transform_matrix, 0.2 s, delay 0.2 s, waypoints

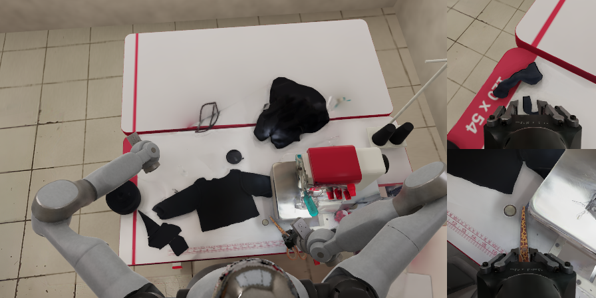R 222 -196 12, 28 20 -94, 56 -83 0, 17. L 593 344 12, 39 21 -89, 49 -87 1, 34. Camera 40 39 1326, 39 -2 -92, -8 -100 -1
right matrix: 0.780 0.558 0.284 0.222 0.523 -0.830 0.196 -0.196 0.345 -0.004 -0.938 0.012; gripper: 0.017
left matrix: 0.776 0.493 0.394 0.593 0.446 -0.870 0.211 0.344 0.447 0.012 -0.895 0.012; gripper: 0.034

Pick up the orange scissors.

right matrix: 0.780 0.558 0.284 0.222 0.523 -0.830 0.196 -0.196 0.345 -0.004 -0.938 0.022; gripper: 0.000
left matrix: 0.775 0.496 0.392 0.588 0.448 -0.868 0.214 0.345 0.446 0.010 -0.895 0.022; gripper: 0.035
